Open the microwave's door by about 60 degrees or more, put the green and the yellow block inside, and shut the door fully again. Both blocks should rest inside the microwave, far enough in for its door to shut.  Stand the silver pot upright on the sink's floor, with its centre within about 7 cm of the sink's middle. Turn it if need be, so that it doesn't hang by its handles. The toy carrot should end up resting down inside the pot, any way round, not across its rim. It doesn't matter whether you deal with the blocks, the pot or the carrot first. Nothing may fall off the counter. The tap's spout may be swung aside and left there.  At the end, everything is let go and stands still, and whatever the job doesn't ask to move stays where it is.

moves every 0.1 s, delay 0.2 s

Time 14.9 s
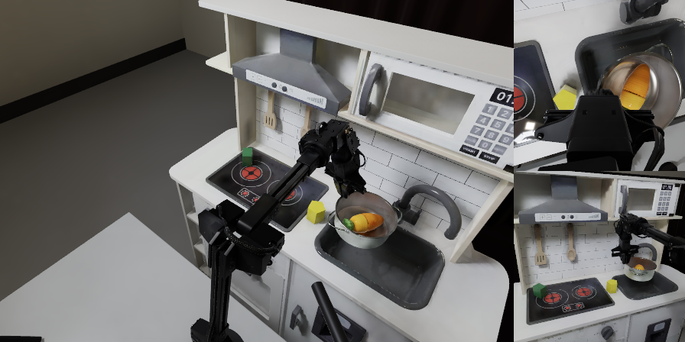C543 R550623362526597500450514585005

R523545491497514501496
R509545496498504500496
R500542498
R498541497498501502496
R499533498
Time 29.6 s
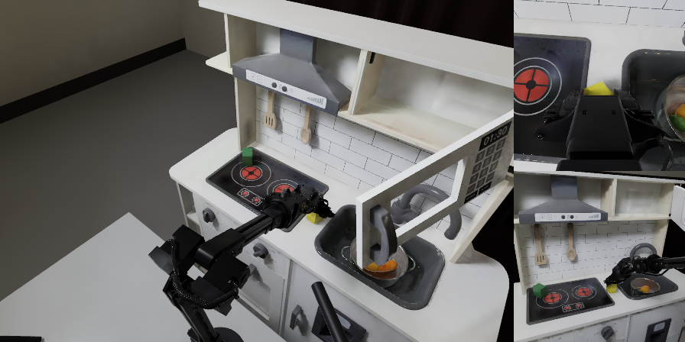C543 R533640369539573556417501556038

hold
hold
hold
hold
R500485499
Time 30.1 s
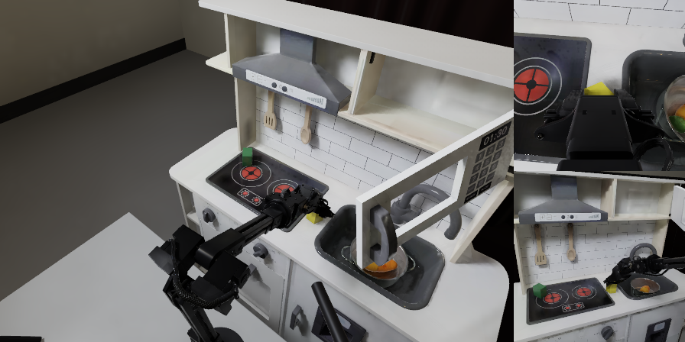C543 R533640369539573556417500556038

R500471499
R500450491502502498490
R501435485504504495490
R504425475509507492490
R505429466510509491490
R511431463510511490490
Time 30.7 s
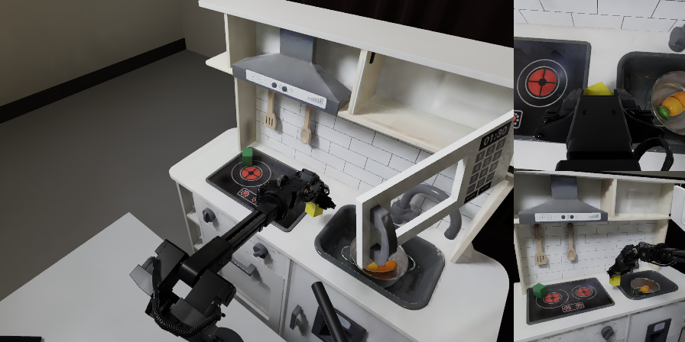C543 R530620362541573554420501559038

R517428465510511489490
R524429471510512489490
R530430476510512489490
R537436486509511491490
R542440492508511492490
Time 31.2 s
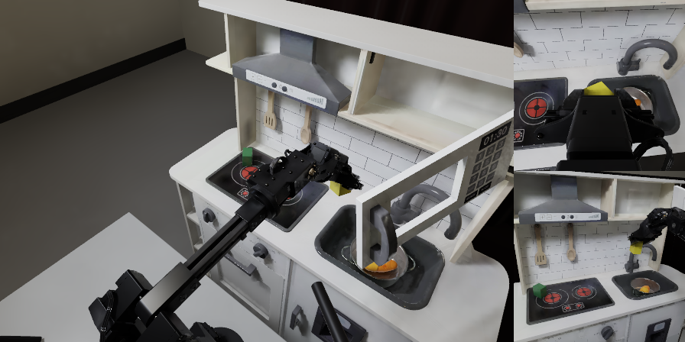C543 R541586349562555556432501574038

R548461506504508495490
R551474516503506497490
R549490524501503499490
R546499527
R541503526
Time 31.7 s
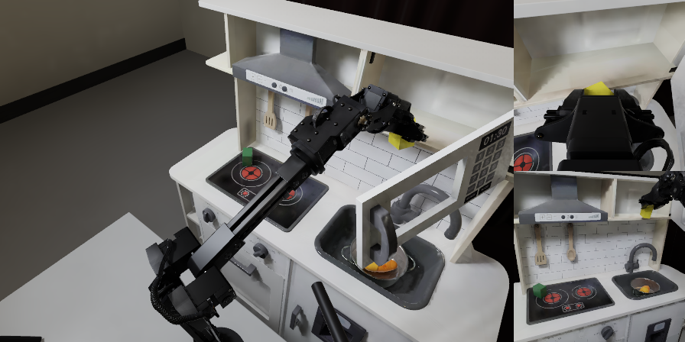C543 R560570354571546553440501580038

R539506523
R528511515
R518515510
R507506502
R504503500
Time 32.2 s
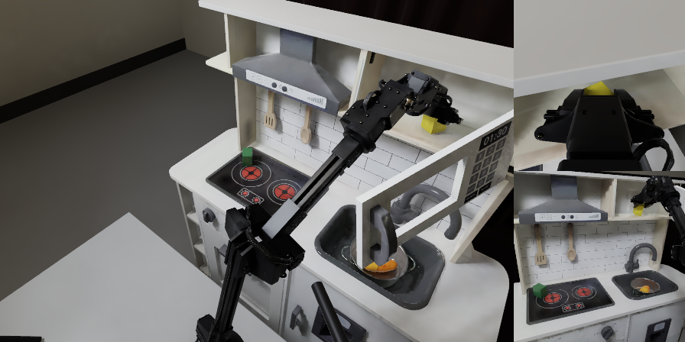C543 R575572364571546553440501580038

R502500499
hold
R502500499
R502500499
hold
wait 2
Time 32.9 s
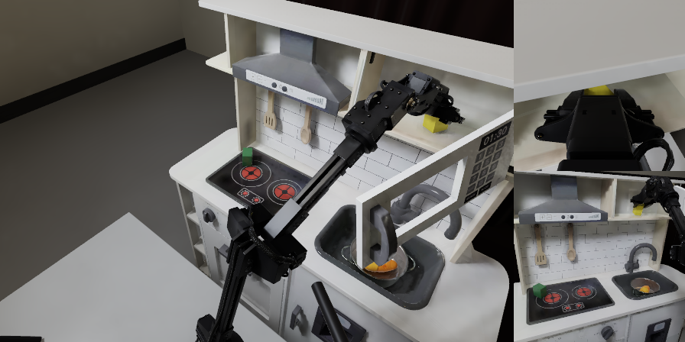C543 R575572364572546553440501580038

R501500499500501500520
R501500500500500500520
R500499500500500499514
R498497499
R485493491
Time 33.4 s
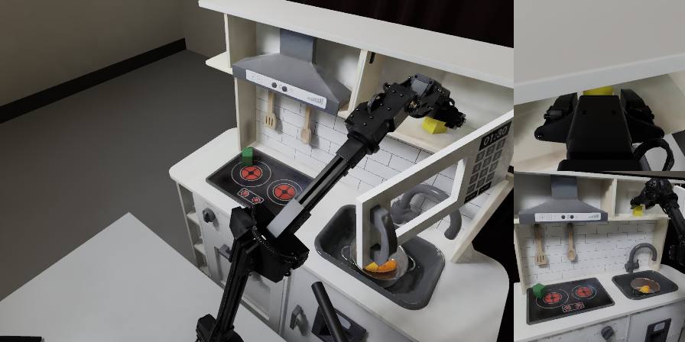C543 R577574365571547552441501580055

R475494484
R461490474
R450484468
R443493484500495499500
R440503503499490499500
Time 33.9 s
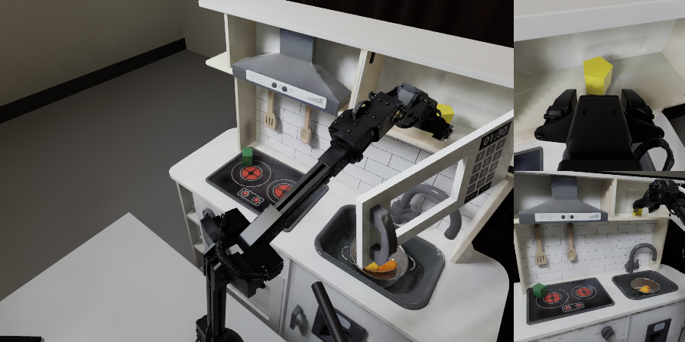C543 R565576357570550551441501580056

R444515525498486500500
R448522541498483501500
R451526547497482501500
R451529548496482502500
R451527548497482502500
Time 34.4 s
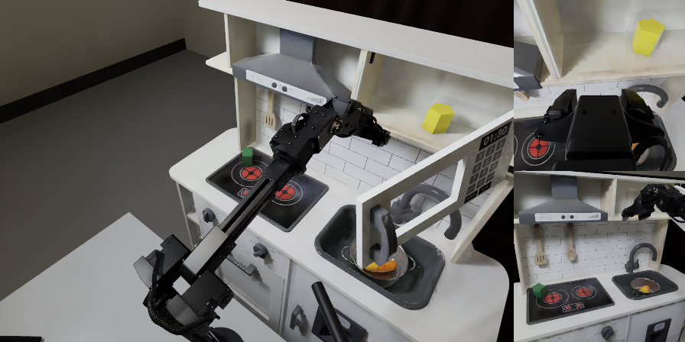C543 R542584366558553562426503567056

R452529548496482502500
R452531548496483502500
R452534548495483503500
R452534547495482502500
R452534548495482502500
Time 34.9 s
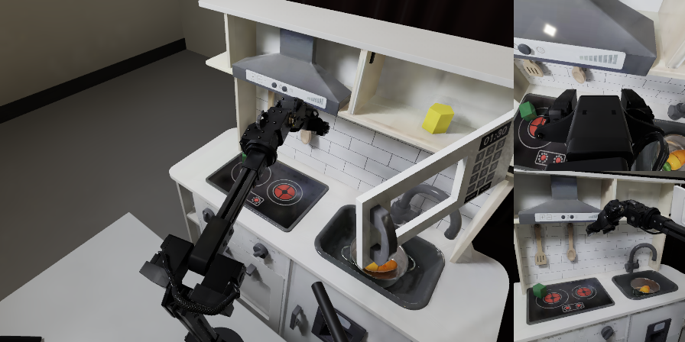C543 R519598390535559573409503542056

R453532547495483503500
R452531547496483503500
R457526541497485502500
R462524535497486501500
R472518527498489501500
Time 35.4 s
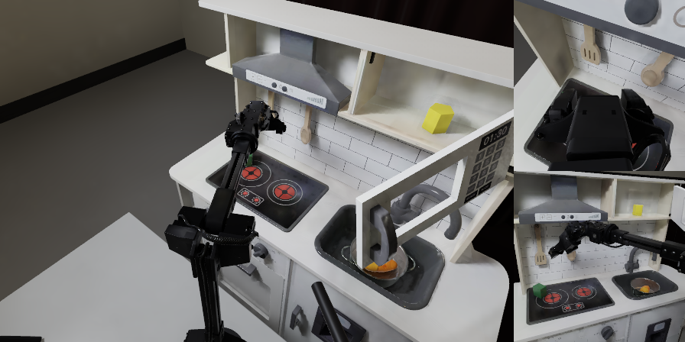C543 R499613411513566574401501517056

R479513520499493501500
R488506510499496500500
R492501504
R496498502
R496497501
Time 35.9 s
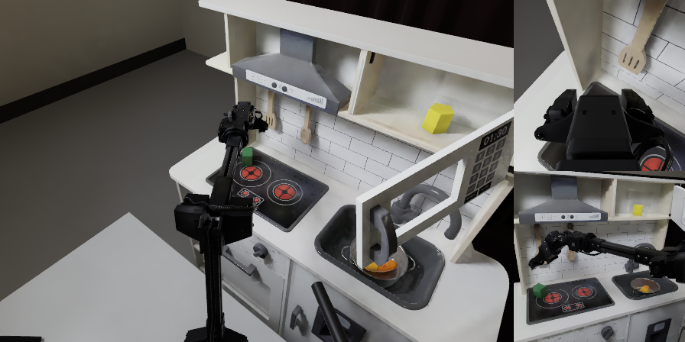C543 R493618417507568573400500509056

R496498501
R496498501
R497499501
hold
hold
hold
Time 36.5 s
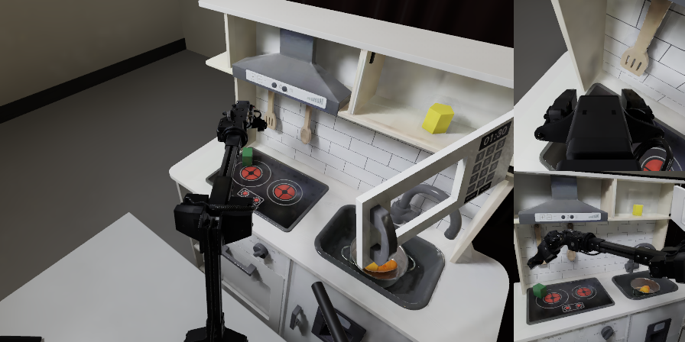C543 R492617417506567574400500508056

hold
R500510500
R499521500
R498533500
R497544498
R498544498
R498540498499499500500
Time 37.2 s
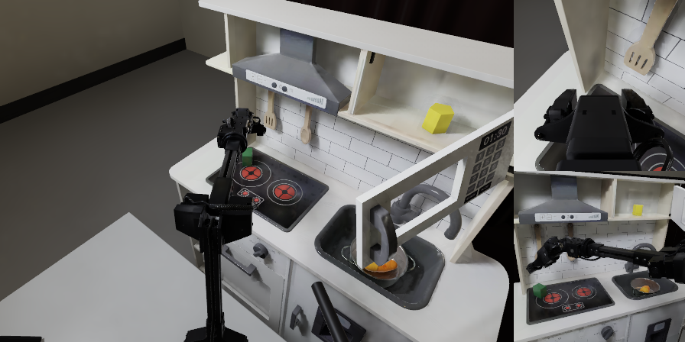C543 R492626419506565576400500508056

R499531498
R500524498
R500513498499500500460
R500507498498500500460
R500504498499500500471
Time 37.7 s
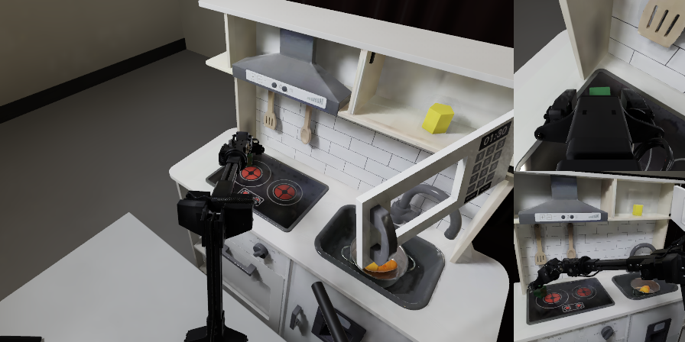C543 R491638419505565576400500507043

R500503499499500500489
R500504498499500500489
R501503499499501500489
R500503499
R500502499
R500502499
R500502499
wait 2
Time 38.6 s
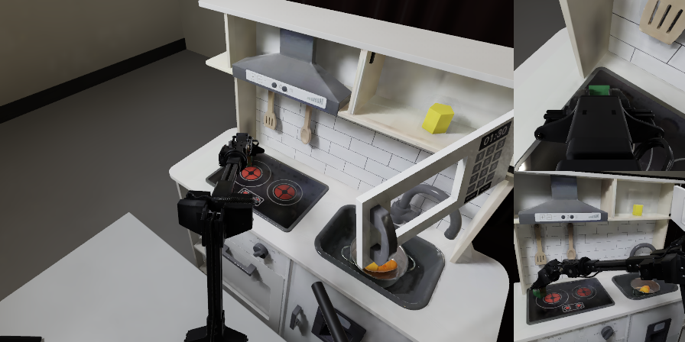C543 R491638419506565575400500507026

hold
hold
R500487497
R500471494
R506453483502502499490
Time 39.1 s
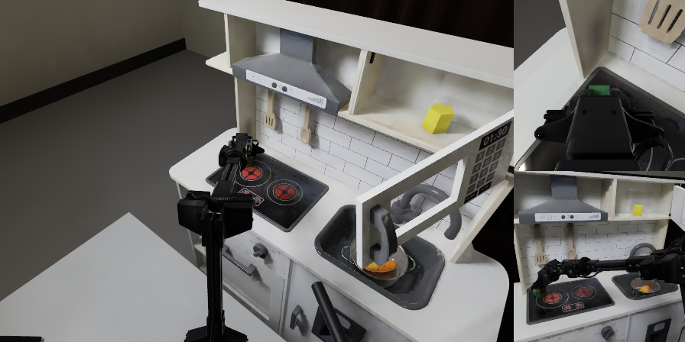C543 R491638418506567574400500507026

R512442474504505499490
R524436463508510498490
R532444453508513498490
R536450450507515498490
R540449450508516497490
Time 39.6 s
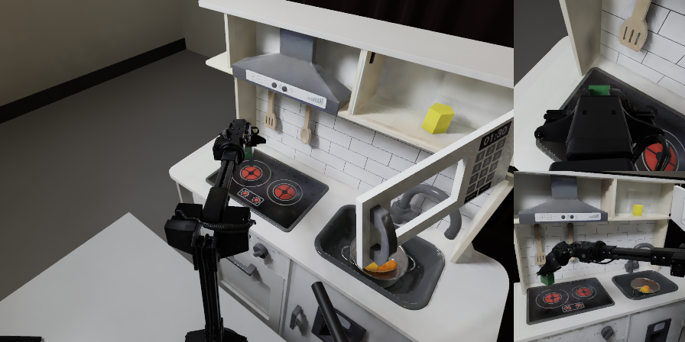C543 R495620405513565575401501516026

R540450450508515497490
R541451450507516497490
R542450451507517497490
R542451453507516496490
R543450454508516496490
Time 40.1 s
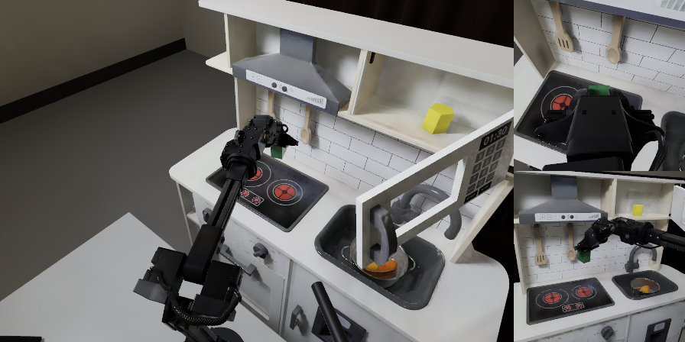C543 R516600379536560571410503543026

R544448454508517496490
R546448456508517496490
R547450458508517496490
R551459477506515496490
R554469495504511497490
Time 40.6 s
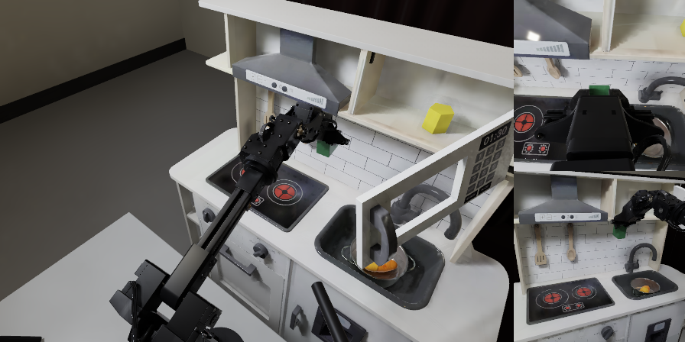C543 R537578360558549565425501566026

R551487517502506500490
R547497526501503500490
R539503530
R535505529
R525508520
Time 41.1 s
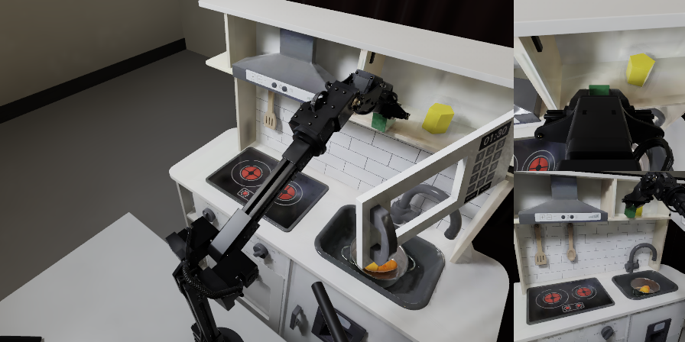C543 R557572369563547562430500572026

R516513512
R508506503
R504503500
R503503499
R503502499
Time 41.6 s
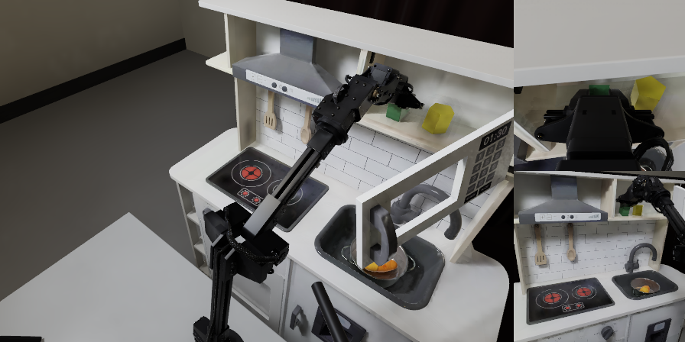C543 R562572375564544563430500572026

R502502499
R503502498
R503502499
R502502499
R501502499
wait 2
R501501500499500500514
R501500500499500500514
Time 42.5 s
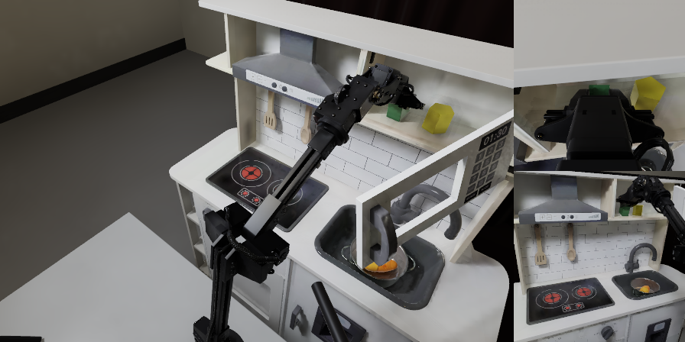C543 R563572375564543563430500571027

R501500500500501501510
R497494499
R485490490
R476490481
R466488470
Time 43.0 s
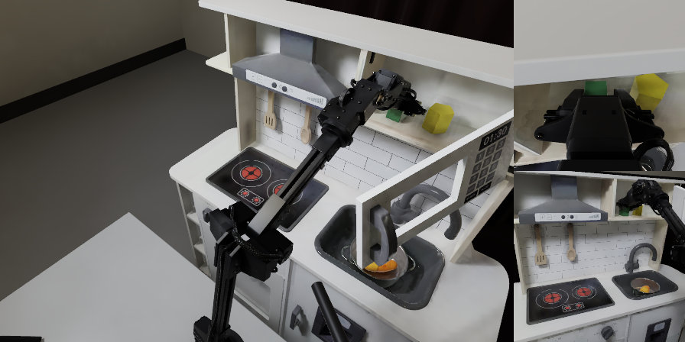C543 R564577375563549561430501572038

R458481462503500498500
R456477456507505502462
R458471455512510505462
R463467453516516511476
R468465452518521514500
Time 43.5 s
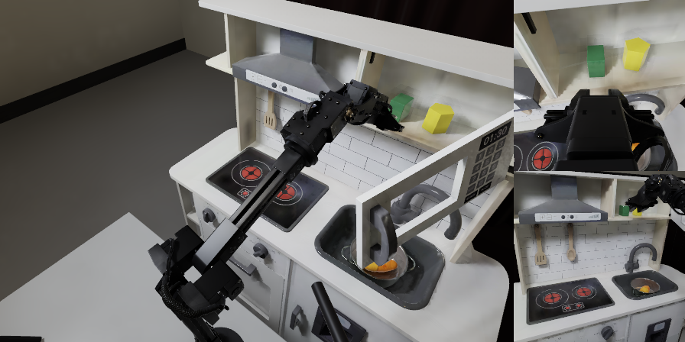C543 R546571357564548560435491575005

R472464453519523515500
R473463455520522515500
R475467455520524514500
R479472456520525513500
R483479457518526513500
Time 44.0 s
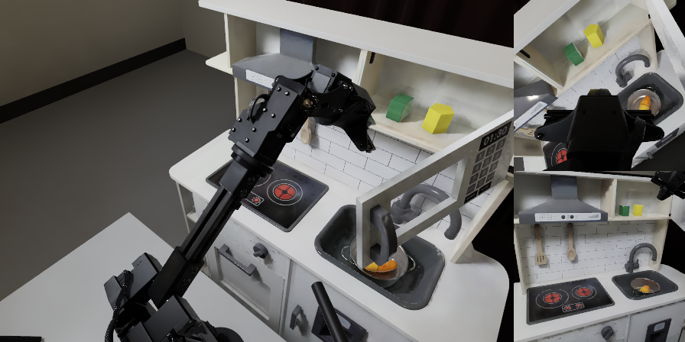C543 R533559336568554549477451584000

R488484457516528513500
R494491457514529510500
R499496455512531508500
R506500448510534505500
R510500444507536501500
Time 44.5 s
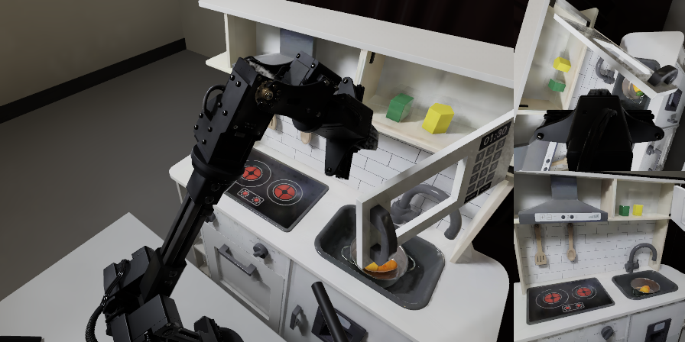C543 R530554312575561524534432565000

R513512447505535505500
R514522454505530508500
R514536477505517514500
R512544497504505517500
R498531527504490509500
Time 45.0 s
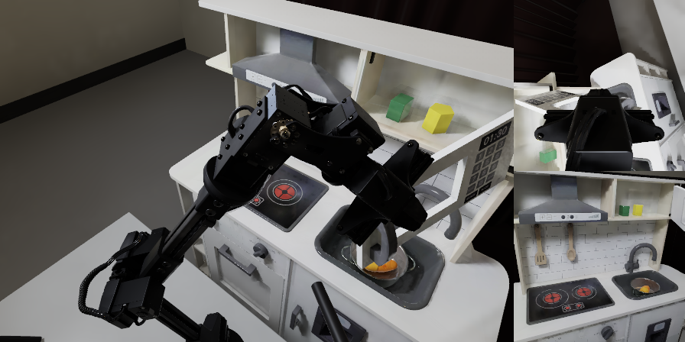C543 R536563294571570497565435539000

R485513547505481500500
R478500559505472491500
R479498562504468488500
R484497563505469487500
R488497565506469488500
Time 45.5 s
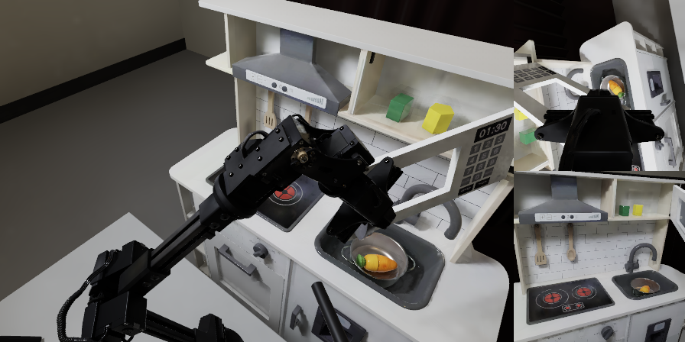C543 R533571312568570522552433553000

R494497564507473489500
R499498564507477490500
R506496563508482491500
R513496562508485493500
R518496557506490495500
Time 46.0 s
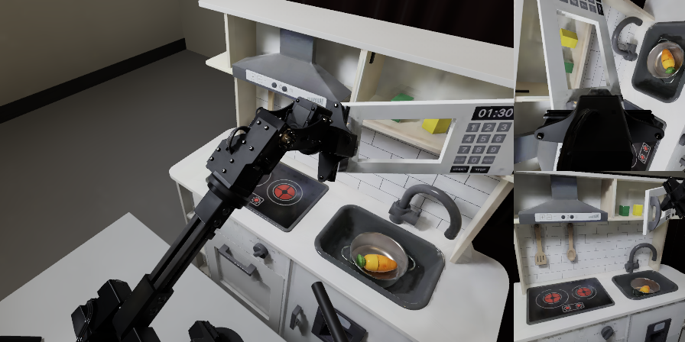C543 R531568341565550557511419557000

R520495552504493496500
R518493541504495497500
R515495532503497498500
R513496523503498498500
R510496520502498498500
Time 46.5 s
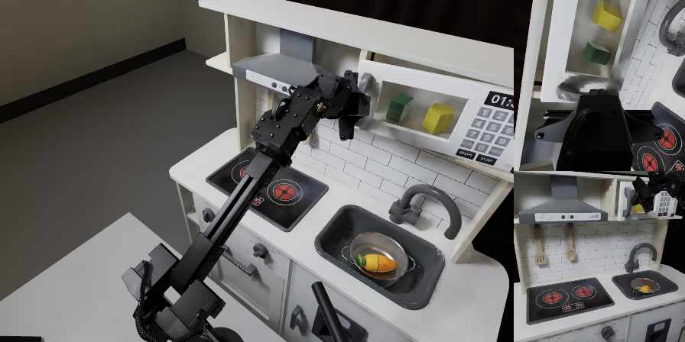C543 R541567362562543566501415553000

R505497512
R501498507
R498497504
R498496503
R498497503
